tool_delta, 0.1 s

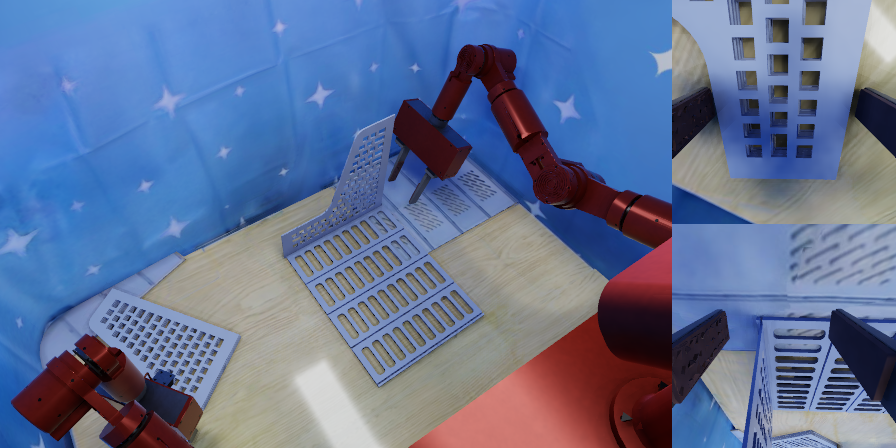R 147 784 699, -29 95 -14, 55 4 -83, 66. L -281 830 223, -3 100 2, 94 3 -34, 94. Camera 852, 0 79 61, 100 0 0

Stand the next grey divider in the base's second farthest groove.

R500500500500500500501 L500500500501500500472
